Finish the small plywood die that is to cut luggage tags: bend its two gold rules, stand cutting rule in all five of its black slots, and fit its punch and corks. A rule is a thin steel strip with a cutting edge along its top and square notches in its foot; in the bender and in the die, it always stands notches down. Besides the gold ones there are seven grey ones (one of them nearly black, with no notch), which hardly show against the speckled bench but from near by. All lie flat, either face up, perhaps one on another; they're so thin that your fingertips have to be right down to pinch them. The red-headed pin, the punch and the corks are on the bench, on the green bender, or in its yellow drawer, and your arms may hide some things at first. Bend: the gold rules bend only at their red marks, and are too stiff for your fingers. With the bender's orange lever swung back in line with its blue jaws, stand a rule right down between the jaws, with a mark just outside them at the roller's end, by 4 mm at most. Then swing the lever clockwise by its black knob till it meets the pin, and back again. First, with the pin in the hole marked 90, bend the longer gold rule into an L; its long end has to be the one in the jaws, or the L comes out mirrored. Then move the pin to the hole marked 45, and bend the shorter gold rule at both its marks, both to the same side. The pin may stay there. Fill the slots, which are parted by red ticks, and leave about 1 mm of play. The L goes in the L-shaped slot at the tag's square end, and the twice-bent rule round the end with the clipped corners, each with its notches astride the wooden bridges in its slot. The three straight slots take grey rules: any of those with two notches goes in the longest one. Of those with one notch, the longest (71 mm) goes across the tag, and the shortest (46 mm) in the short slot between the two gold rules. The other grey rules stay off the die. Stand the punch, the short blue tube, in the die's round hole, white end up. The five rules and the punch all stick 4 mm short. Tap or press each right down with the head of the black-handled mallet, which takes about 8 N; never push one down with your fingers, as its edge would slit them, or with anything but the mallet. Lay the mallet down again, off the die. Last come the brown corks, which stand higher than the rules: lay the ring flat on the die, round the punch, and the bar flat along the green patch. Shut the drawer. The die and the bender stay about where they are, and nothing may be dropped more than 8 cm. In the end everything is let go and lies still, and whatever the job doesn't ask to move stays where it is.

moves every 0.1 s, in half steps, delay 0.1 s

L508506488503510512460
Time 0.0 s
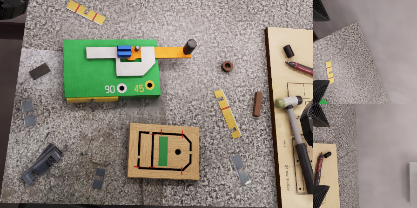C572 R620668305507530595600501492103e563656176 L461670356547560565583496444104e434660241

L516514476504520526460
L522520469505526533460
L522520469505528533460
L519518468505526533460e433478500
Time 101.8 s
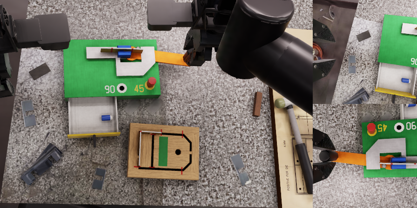C572 R553695330501600502496498600023e593602261 L459686308500600500521500402033e397585290

R478512442494498502490
R472510432
R474510442
R471510451494498502490
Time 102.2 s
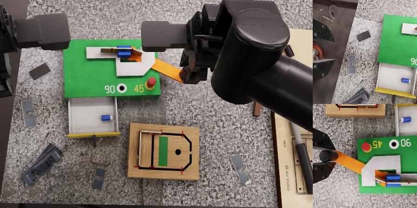C572 R550695321501600502497498600023e598603258 L459686308500600500521500402033e397585290

R470510454
R468508455
R471508460497496503490
R477508471497496503490
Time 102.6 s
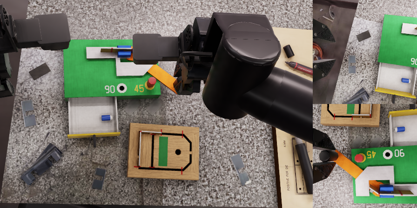C572 R547695315501600502497498600023e598603257 L459686308500600500521500402033e397585290

R481508475
R481508475
R479508474
R483508479
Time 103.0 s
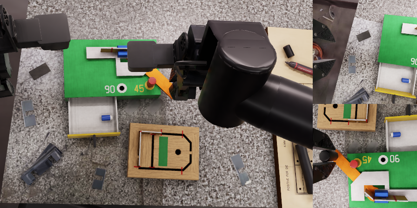C572 R545695312501600502496498600023e599604257 L459686308500600500521500402033e397585290

R483508479
R480506478
R480506478
R483506481
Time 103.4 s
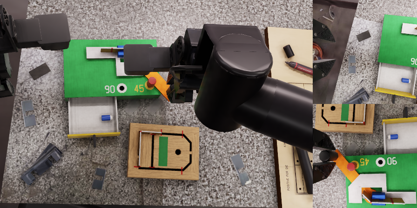C572 R543695311501600502497498600023e598604257 L459686308500600500521500402033e397585290

R487508484
R487506484
R487506484494498502490
R487508484494498502490
R487506484
R487506484
R487506484
R487506484
R487506484
R487506484
R487506484
R487506484
R505502507
R525498529
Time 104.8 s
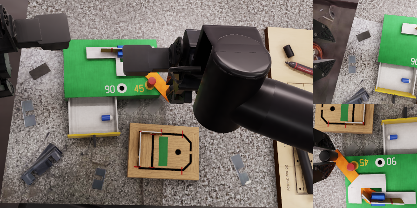C572 R543695311500600501496499600023e598604257 L459686308500600500521500402033e397585290

R529498534
R532498547
R533498560
R525498550
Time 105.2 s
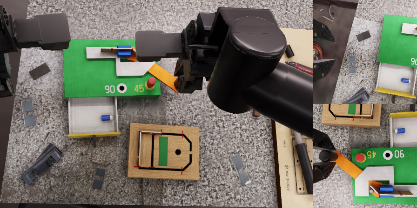C572 R549695318499600499495501600023e598603258 L459686308500600500521500402033e397585290

R517500551
R514500555
R511498554
R504498531
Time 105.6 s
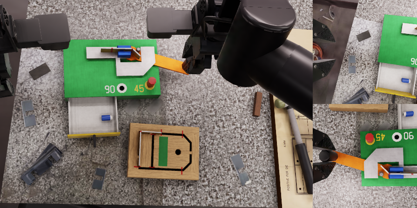C572 R553695328500600499495500600023e594602260 L459686308500600500521500402033e397585290

R500500526
R499500529
R498498527
R498498522
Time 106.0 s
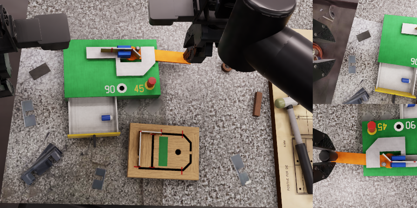C572 R553695333500600500496500600023e590602263 L459686308500600500521500402033e397585290

R497500519
R496500517
R498498516
R498498516
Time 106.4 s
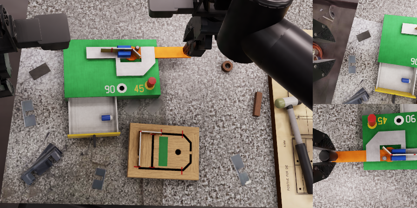C572 R553695337500600500496500600023e587603264 L459686308500600500521500402033e397585290

R498498516e486512503
R499498509e492512501
R500500504
hold
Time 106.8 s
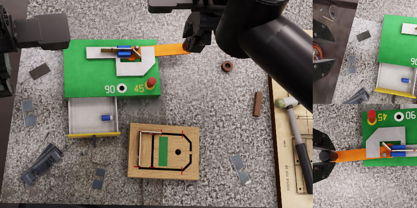C572 R553695339500600500495500600023e585604265 L459686308500600500521500402033e397585290

hold
hold
L528502515501502487482
L557502528503504475482
L548502521502504480486
